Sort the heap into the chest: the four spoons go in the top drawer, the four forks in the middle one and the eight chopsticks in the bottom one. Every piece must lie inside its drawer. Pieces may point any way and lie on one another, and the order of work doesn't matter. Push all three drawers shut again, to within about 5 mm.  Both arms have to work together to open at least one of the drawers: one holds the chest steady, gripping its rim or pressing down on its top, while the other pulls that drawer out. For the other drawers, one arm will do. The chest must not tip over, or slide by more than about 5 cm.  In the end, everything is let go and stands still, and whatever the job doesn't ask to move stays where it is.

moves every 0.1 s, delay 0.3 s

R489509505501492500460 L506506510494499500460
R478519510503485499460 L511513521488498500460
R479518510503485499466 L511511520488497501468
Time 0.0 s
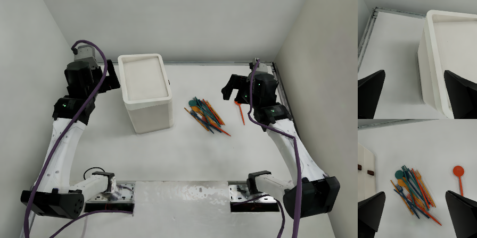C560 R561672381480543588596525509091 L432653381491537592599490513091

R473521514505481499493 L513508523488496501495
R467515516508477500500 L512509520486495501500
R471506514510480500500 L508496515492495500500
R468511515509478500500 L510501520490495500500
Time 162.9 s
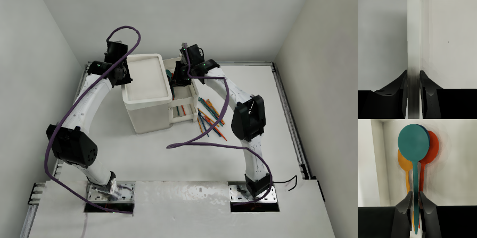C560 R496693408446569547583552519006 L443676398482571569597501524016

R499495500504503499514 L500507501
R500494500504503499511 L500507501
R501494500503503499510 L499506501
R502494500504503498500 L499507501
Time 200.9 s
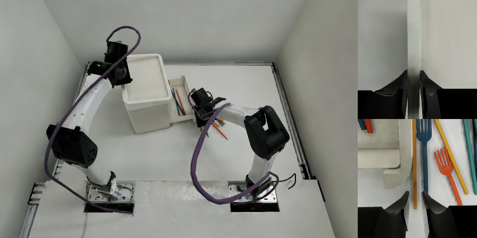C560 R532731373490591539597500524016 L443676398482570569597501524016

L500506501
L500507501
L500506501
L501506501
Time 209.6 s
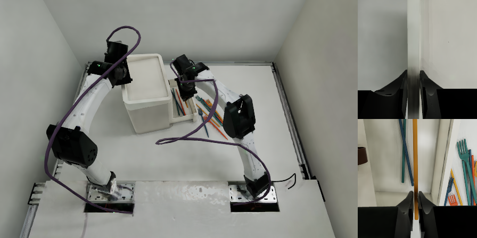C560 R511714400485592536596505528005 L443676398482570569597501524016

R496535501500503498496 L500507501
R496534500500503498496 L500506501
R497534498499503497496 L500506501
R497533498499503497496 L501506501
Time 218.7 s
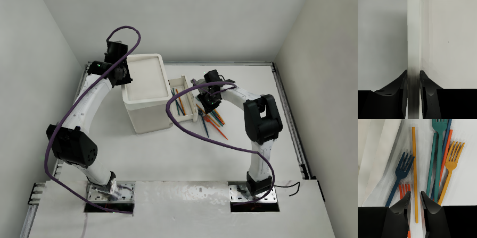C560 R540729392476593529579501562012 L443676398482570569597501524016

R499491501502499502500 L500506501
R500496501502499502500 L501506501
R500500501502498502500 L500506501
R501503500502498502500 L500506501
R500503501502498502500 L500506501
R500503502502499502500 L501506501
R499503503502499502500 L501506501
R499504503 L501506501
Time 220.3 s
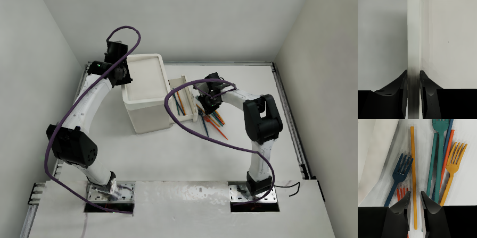C560 R541733393475592531578500562012 L443676398482570569597501524016

R500502499 L500506501
R500502500 L500506501
L501507501
L501506501
L501506501
L500506501
R500503500 L500506501
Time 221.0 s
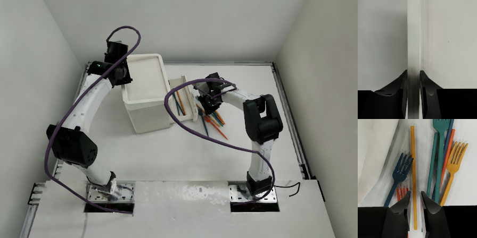C560 R541733393475592531578501563012 L443676398482570569597501524016

R501505501 L500506501
R501508501 L501507501
R501511500 L501507501
R501511499 L500506501
R500513498 L500506501
R500513499 L500506501
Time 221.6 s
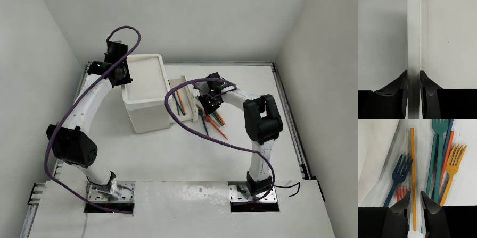C560 R541733393474591531578501563012 L443676398482570569597501524016

R500512499 L501506501
R500513499 L501506501
R500513499 L500506501
R501513498 L500506501
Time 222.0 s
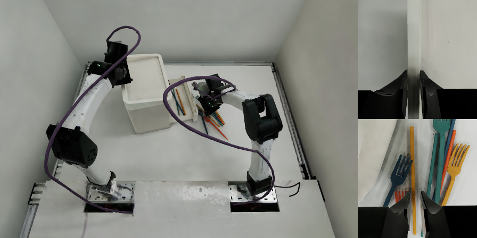C560 R541735393474591531578501563012 L443676398482570569597501524016

R500500500500500500500 L500506501
R500500500 L501506501
L501506501
L501506501
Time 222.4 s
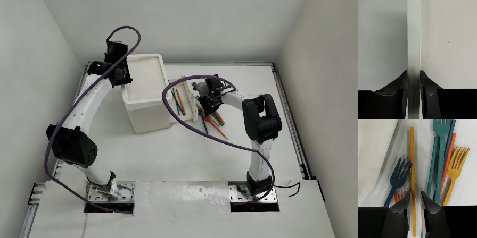C560 R540736394473591532578501563012 L443676398482570569597501524016

R500504499 L500506501
R500506500 L500506501
R500509500 L500506501
R500512500 L501506501
R501515500 L501506501
R501518498 L501506501
R502518497 L500506501
R502518495 L500506501
R503518494497500498500 L500506501
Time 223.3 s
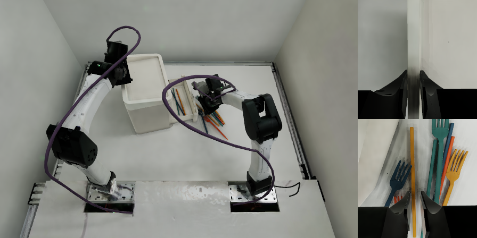C560 R540736395472590534578500563012 L443676398482570569597501524016

R503518493497500498500 L501506501
R503518493497500498500 L501506501
R504518492496500498500 L501506501
R500500500500500500500 L500506501
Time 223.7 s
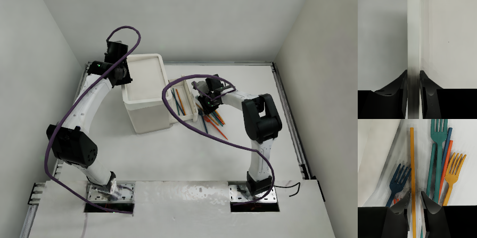C560 R540735395471589535577500563012 L443676398482570569597501524016

L500506501
L500506501
L501507501
R500501500500500500488 L501506501
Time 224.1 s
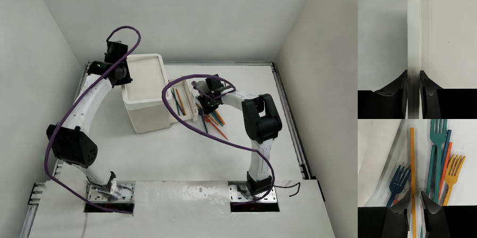C560 R539735396471589536577500563012 L443676398482570569597501524016

R500501500500500500488 L501506501
R501501500500500499494 L500506501
R502501500 L500506501
R502501499 L500507501
R502501499 L501506501
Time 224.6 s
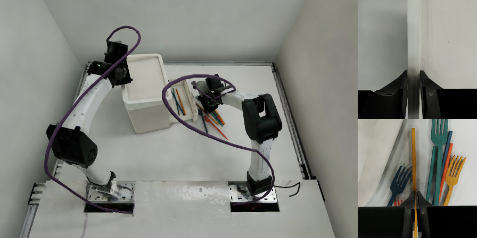C560 R539735396470588536577500564000 L443676398482570569597501524016

R505496495 L501506501
R509491491 L501506501
R515487483 L500507501
R520483476 L500506501
R521474476 L501506501
R517465480 L501506501
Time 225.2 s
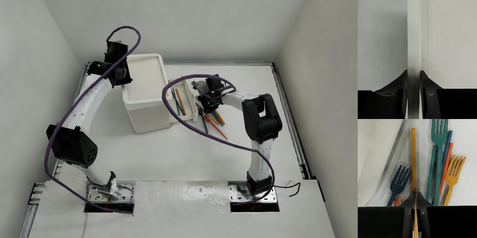C560 R540735395470589536577500564000 L443676398482570569597501524016

R511456488 L501506501
R507453490 L500506501
R504466491 L500506501
R501476496 L500506501
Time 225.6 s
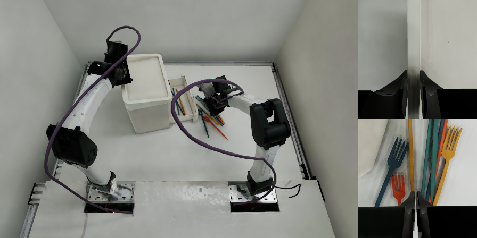C560 R546730389472589535578500563000 L443676398482570569597501524016

R500483498 L501506501
R500486499 L501506501
R499485502 L501506501
R499485503 L500506501
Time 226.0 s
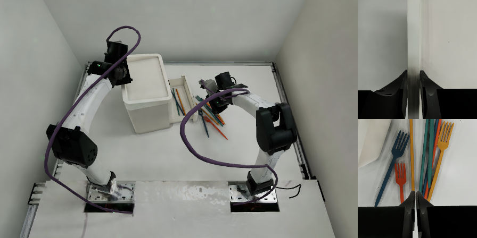C560 R547723387472590534577500563000 L443676398482570569597501524016

R499485504503500501500 L500507501
R499485504503500501500 L501506501
R498485504503500501500 L501506501
R498485504503500501500 L501506501
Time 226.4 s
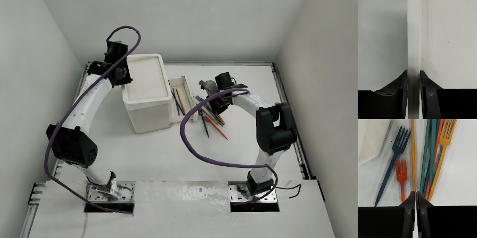C560 R548724386472590533577501564000 L443676398482570569597501524016

R498485504503500501500 L500506501
R498485504503500501500 L500506501
R498485504503500502500 L500506501
R498485504503500502500 L501506501
R499488503503500501500 L501506501
R499491502 L501506501
R500494501 L500506501
R500494501 L500506501
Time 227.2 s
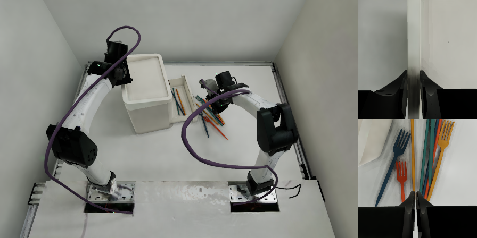C560 R547722387471590534577500564000 L443676398482570569597501524016

R500494502 L501507501
R500494502 L501506501
R500494502 L501506501
R500494502 L500506501
R500494502 L500506501
R500494502 L500506501
R500495502 L501506501
R500497501 L501507501
L501506501
L500506501
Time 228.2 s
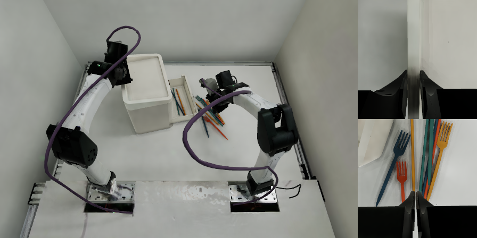C560 R547720387471589535577500564000 L443676398482570569597501524016

L500506501
R497502511497504499514 L500507501
R495502521495508498511 L501506501
R493504528494510497510 L501506501
R497515519492510496500 L501506501
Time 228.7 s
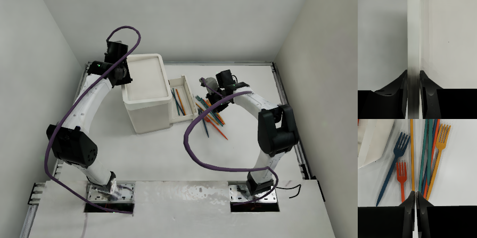C560 R547719387471589536577500564000 L443676398482570569597501524016

R502529502490508496500 L500506501
R504533492491506496500 L500506501
R503532493493504497500 L500506501
R503532494494504497500 L501507501
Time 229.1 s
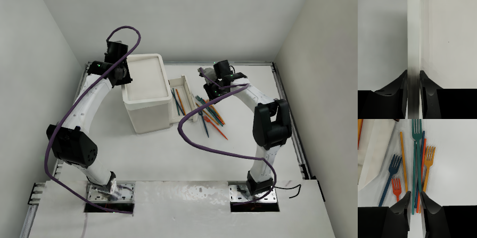C560 R545715397473588539580499560012 L443676398482570569597501524016

R502535494494503497500 L501506501
R502536494495503497500 L501506501
R502535495495503497500 L500506501
R501534495496503498500 L500506501
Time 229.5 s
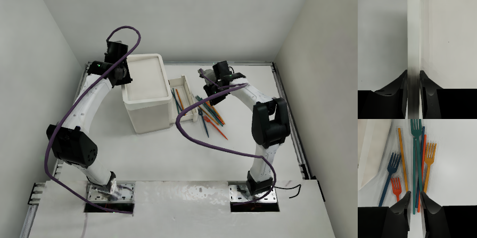C560 R545717397474589537581500558012 L443676398482570569597501524016

R501530497496503498500 L500506501
R501528496496503498500 L501506501
R501525496496503498500 L501506501
R501524496496503498500 L501507501
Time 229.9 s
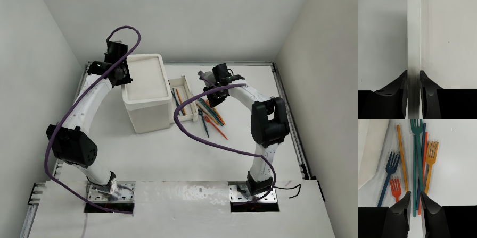C560 R545721396474590536582500558012 L443676398482570569597501524016

R501525495495503498500 L500507501
R501525494495503497500 L500507501
R502525494495503497500 L500506501
R502524494495502497500 L501506501
